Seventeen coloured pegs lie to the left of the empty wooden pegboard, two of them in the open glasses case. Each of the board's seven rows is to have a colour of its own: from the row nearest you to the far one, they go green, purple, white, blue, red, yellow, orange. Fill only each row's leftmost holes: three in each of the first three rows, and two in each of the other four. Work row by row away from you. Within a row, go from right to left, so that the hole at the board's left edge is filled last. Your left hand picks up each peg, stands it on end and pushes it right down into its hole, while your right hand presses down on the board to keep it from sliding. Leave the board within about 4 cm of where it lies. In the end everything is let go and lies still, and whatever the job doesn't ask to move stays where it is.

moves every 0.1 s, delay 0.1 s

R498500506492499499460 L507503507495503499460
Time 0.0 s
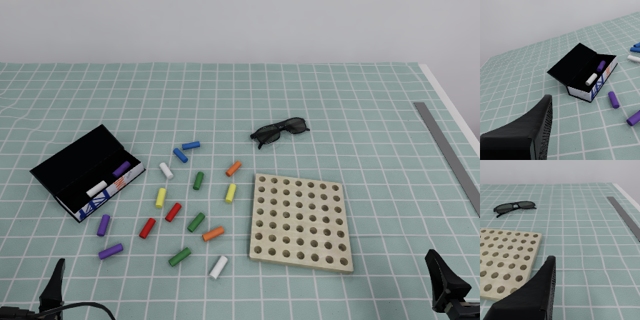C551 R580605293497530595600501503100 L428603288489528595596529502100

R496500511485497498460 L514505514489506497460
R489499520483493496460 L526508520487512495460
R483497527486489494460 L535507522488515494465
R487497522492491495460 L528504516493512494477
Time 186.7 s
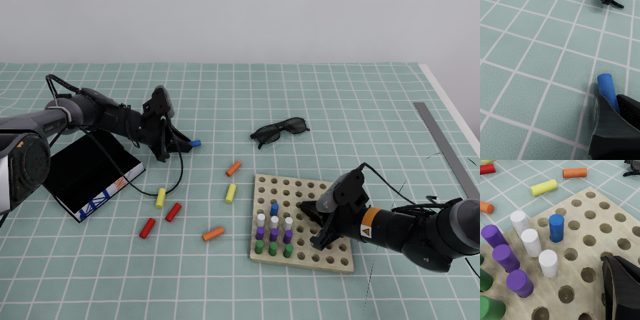C551 R532635328438555556568501574000 L472636369571567521537490408011

R501504498 L507487491481485497490
R501504498 L508488490480485497490
R501504498 L509489489480484497490
R501504498 L509489488481484497490
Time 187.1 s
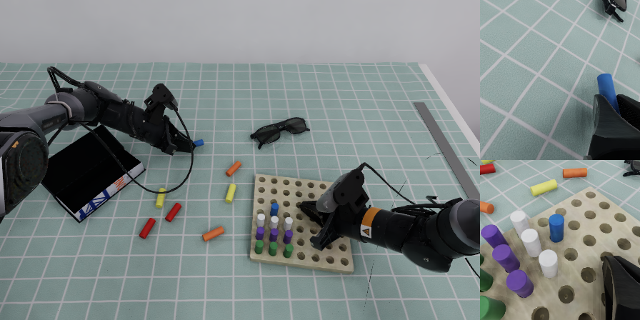C551 R532635328438555556568501574000 L475633366570570517551469420011

R501504498 L509489488481484497490
R501504498 L510488489481484498490
R501504498 L510489489481484499490
R501504498 L511489488481484499490
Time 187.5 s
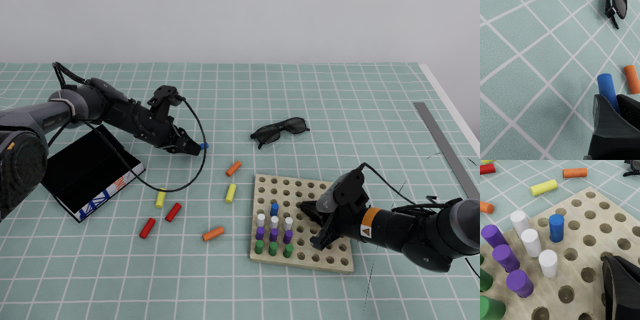C551 R532635328438555556568501574000 L478631361568572513562452438011

R501504498 L511489487481484499490
R501504498 L511489487481483499490
R501504498 L511489487482483499490
R501504498 L511490487482483500490
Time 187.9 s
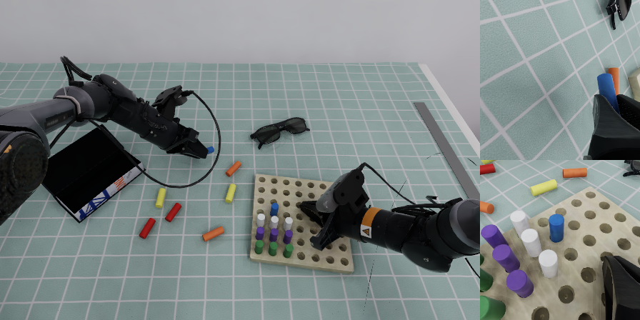C551 R532635328438555556568501574000 L482629356567574508571440462011

R501504498 L511490488482483500490
R501504498 L512490488482483500490
R501504498 L512490487482483501490
R501504498 L512490487482483501490
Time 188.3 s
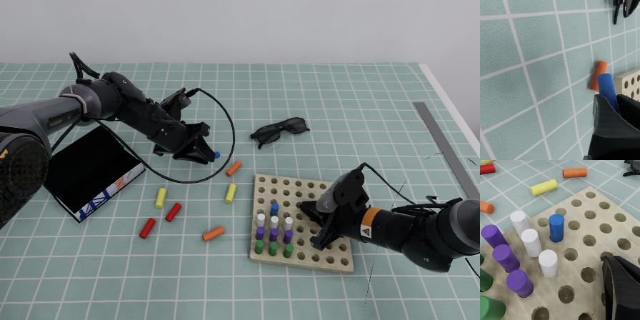C551 R532635328438555556568501574000 L486627351565576504576436489011

R501504498 L512491487483483501490
R501504498 L512491487483482502490
R501504498 L512491486483482502490
R501504498 L513491487483482502490
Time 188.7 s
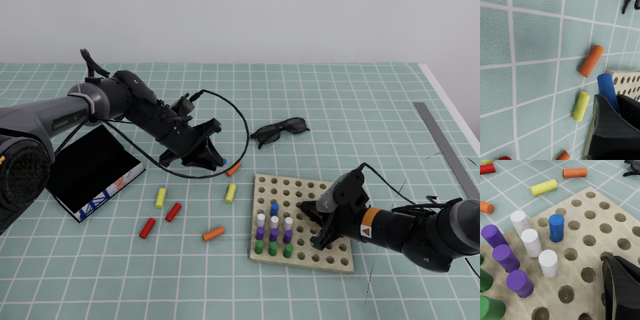C551 R532635328438555556568501574000 L491625346562578500577438517011

R501504498 L513491487484482502490
R501504498 L513492487484481503490
R501504498 L512492486484481503490
R501504498 L512492487484481503490
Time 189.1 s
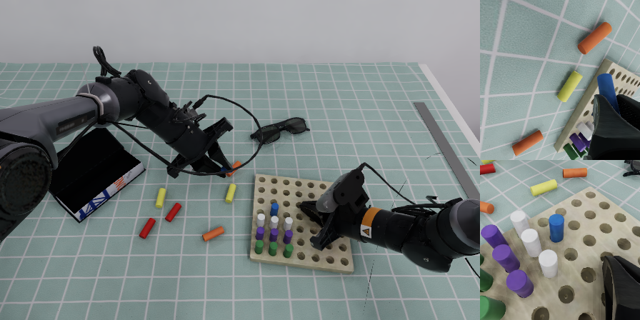C551 R532635328438555556568501574000 L496624341560580496573447543011

R501504498 L512492488484481503490
R501504498 L513492488485481504490
R501504498 L513493487485481504490
R501504498 L513493487485480504490
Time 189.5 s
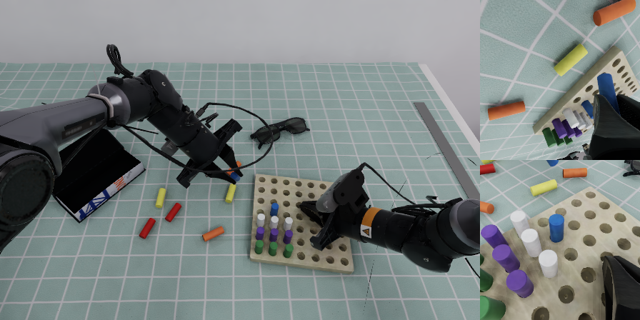C551 R532635328438555556568501574000 L500622336557582493564461566011

R501504498 L513494487485480505490
R501504498 L512494488486480505490
R501504498 L512495488486480505490
R501504498 L511495490487479505490
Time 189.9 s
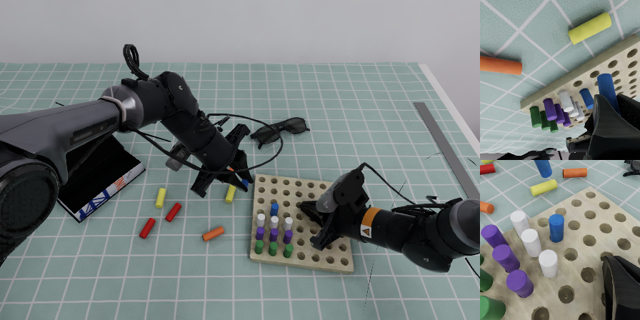C551 R532635328438555556568501574000 L505621331553584490550478584011

R501504498 L511496490487479505490
R501504498 L510499492487479505490
R501504498 L509501494487479505490
R501504498 L506500498492485504490
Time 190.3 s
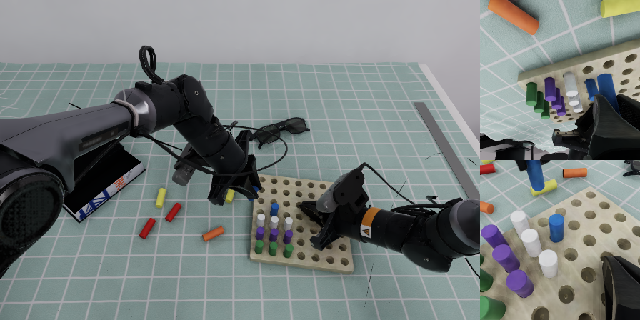C551 R532635328438555556568501574000 L508622327550586488531495595011

R501504498 L503499501497492502490
R501504498 L501499503500497500490
R501504498 L501499504
R501504498 L503502504
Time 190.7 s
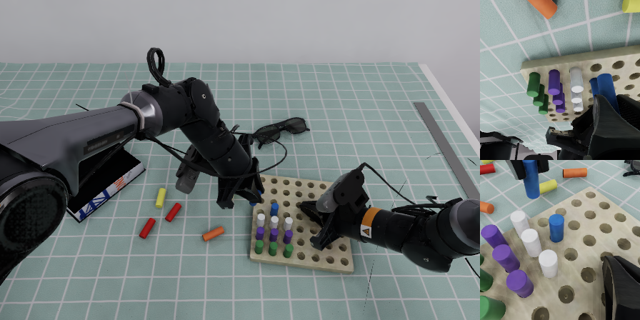C551 R532635328438555556568501574000 L509622326549587488525499597011

R501504498 L505505503
R501504498 L506507503
R501504498 L504507503
R501504498 L504507503
R501504498 L505508503
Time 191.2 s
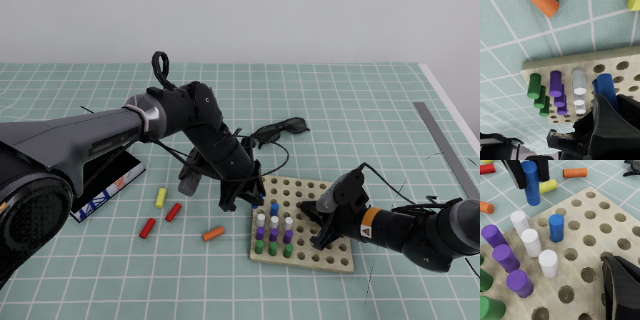C551 R532635328438555556568501574000 L510624325548587487525500597011

R501504498 L506509503
R501504498 L506508503
R501504498 L505505503
R501504498 L503503503
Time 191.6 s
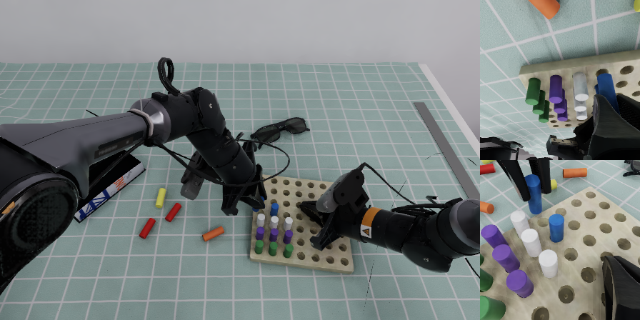C551 R532635328438555556568501574000 L511626325548587487525500597011

R501504498 L503501504
R501504498 L503501504
R501504498 L503500504
R501504498 L503500504
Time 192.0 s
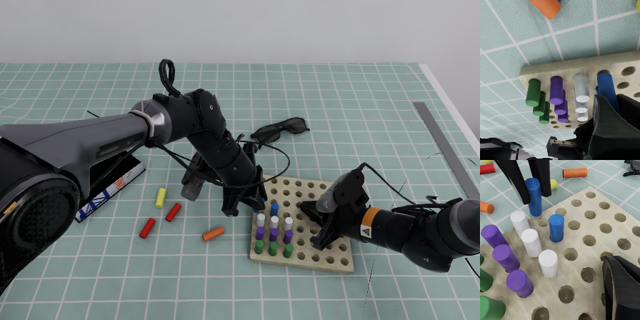C551 R532635328438555556568501574000 L511626325548587488525500597011

R501504498 L502500503
R501504498 L501501502
R501504498
R501504498
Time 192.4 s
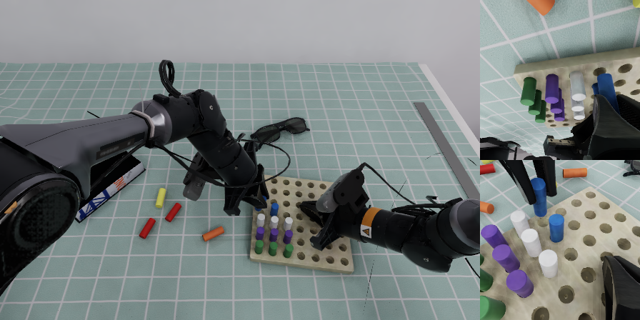C551 R532635328438555556568501574000 L512626326549586489525498597011

R501504498
R501504498
R501504498 L499502500
R501504498 L498505499498500501490
R501504498 L499506500
R501504498 L500507500
R501504498 L501505501
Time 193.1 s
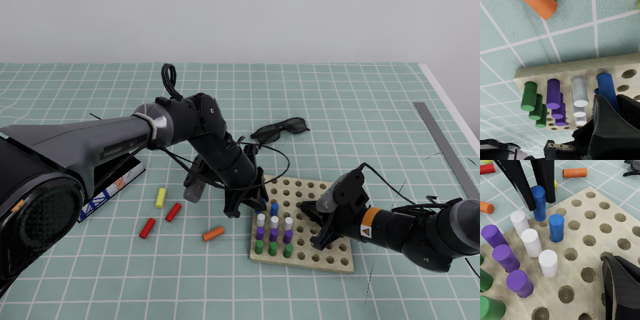C551 R532635328438555556568501574000 L511629325549587487525500597011

R501504498 L501503501
R501504498 L502502501
R501504498 L502503500
R501504498 L501504499499500501490
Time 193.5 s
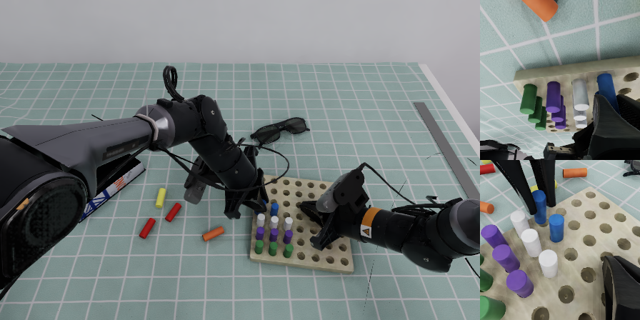C551 R532635328438555556568501574000 L512629325549586487524500597011

R501504498 L501505498
R501504498 L501506497
R501504498 L501508497498501502490
R501504498 L501509497498501501490
R501504498 L500511497498501500490
R501504498 L498512498498501495490
R501504498 L497512499498500490490
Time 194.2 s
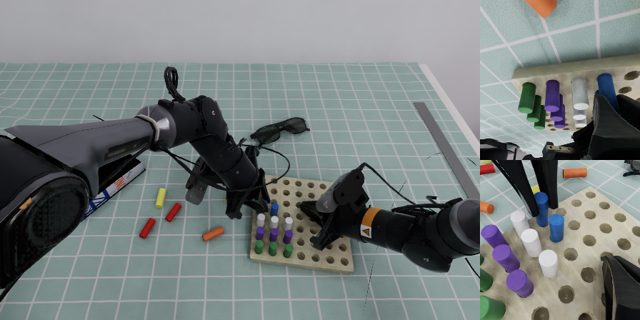C551 R532635328438555556568501574000 L513630325551585487525500597011

R501504498 L495510500496500489490
R501504498 L496503503495500489490
R502504498 L497502502496500493490
R502504498 L497502500498500497490
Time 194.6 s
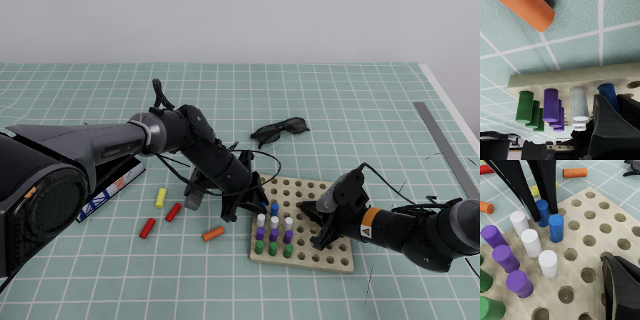C551 R532635328438555556568501574000 L512632326561578484524501597011

R501504498 L498502500
R502504498 L498503500
R502504499 L498503500
R501504498 L498503500
R502504498 L498502500
R502504499 L498502500
R501504498 L498502500499500500514
R502504498 L498502500499500500510
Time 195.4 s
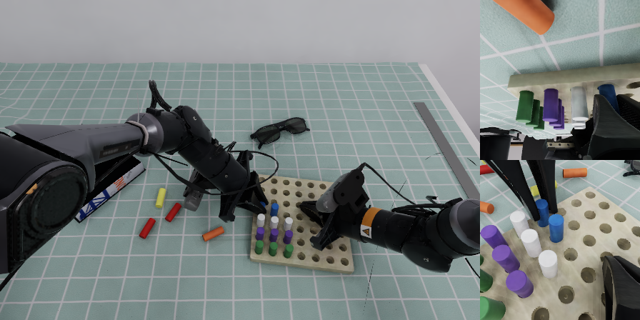C551 R532635328438555556568501574000 L512632326562577484524501597013

R502504499 L498502500500500500507
R501504498
R502504498 L501496501
R502504498 L502495501
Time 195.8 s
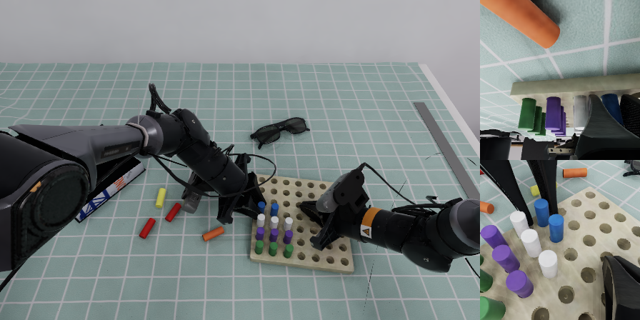C551 R532635328438555556568501574000 L511634325561578483524502597021

R501504498 L495485502
R502504498 L489475504
R502504498 L485476502509503502500
R501504498 L483482499516506505500
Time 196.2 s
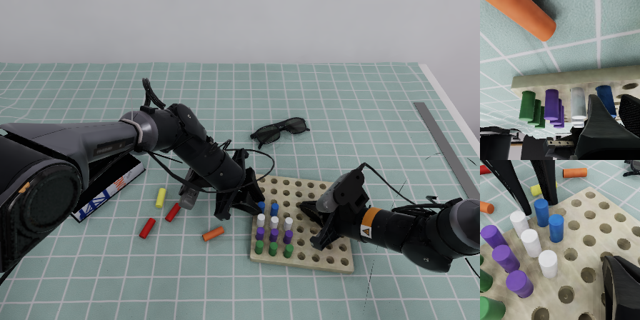C551 R532635328438555556568501574000 L509629327561578486524499597021

R502504498 L482490496521509507500
R502504498 L481495495523510508500
R501504498 L481497494523511509509
R502504499 L481497493524512509509
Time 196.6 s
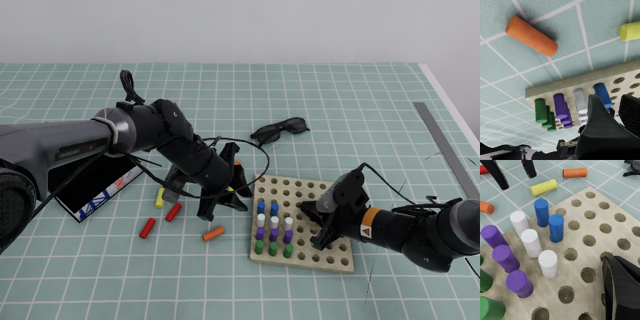C551 R532635328438555556568501574000 L502626325554584498533480592025

R502504499 L481497493523513510505
R501504498 L480498493523513510500
R501504498 L480498493523514510500
R502504499 L479498493523514510500
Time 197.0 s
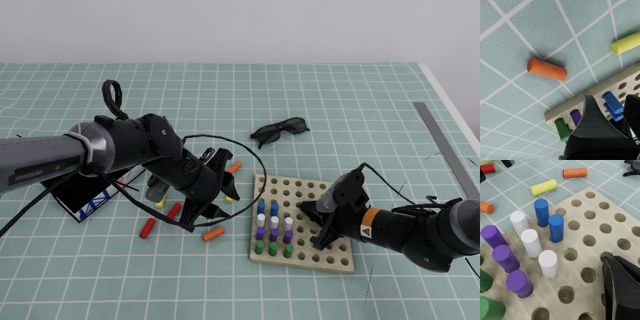C551 R532635328438555556568501574000 L495626322546588512547464581029

R501504498 L480498493523515510500
R501504498 L480498494522515510500
R502504498 L480498494522515511500
R502504498 L479498494522515511500
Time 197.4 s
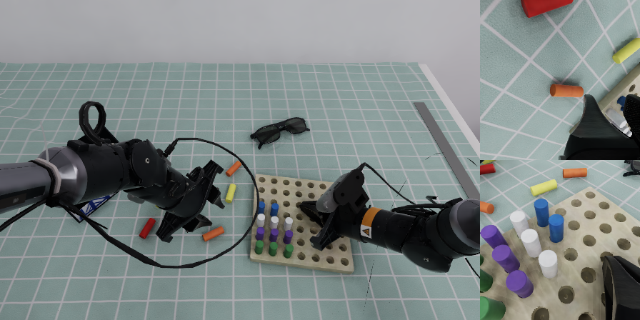C551 R532635328438555556568501574000 L487626319539588526562454564029

R501504498 L479498493522516511500
R502504499 L479497494522516511500
R502504498 L480497494521516512500
R501504498 L480497494521516512500
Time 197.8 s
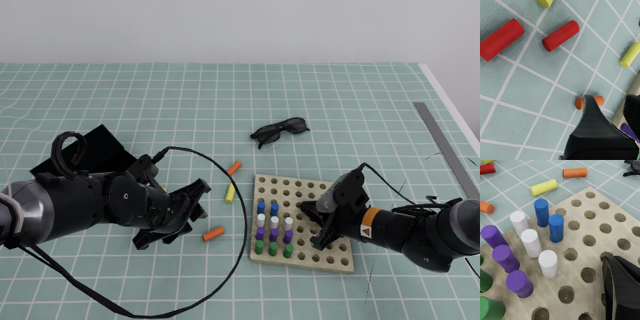C551 R532635328438555556568501574000 L479626316533586539576451543029

R502504498 L480498494521517512500
R502504498 L480498493521517513500
R501504498 L480498494520517513500
R502504498 L479498494520516513500
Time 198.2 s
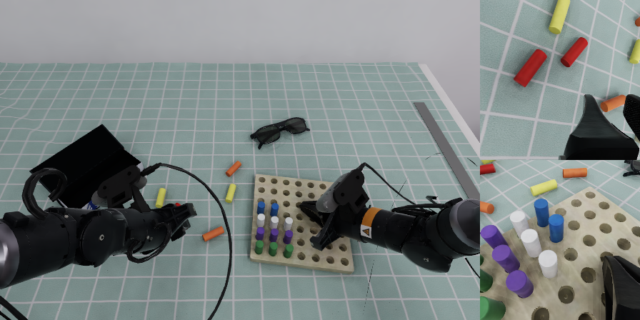C551 R532635328438555556568501574000 L472627312529581550588457519029

R502504498 L478498495520516513500
R501504498 L478498495520515513500
R502504498 L478498495520515514500
R502504499 L479498495519515514500
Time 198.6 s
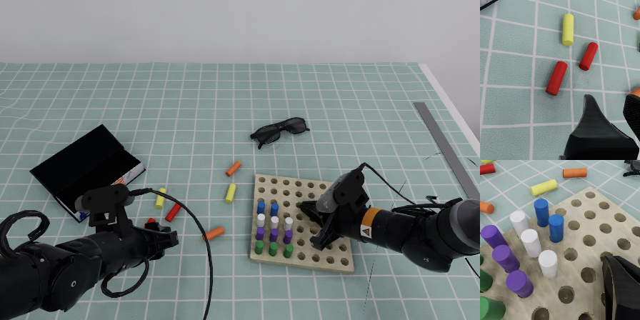C551 R532635328438555556568501574000 L464628309527575561595469496029

R501504498 L485497498514510510500
R502504498 L488497499512509509500
R502504499 L489498499511509509500
R502504498 L489499498511508509500
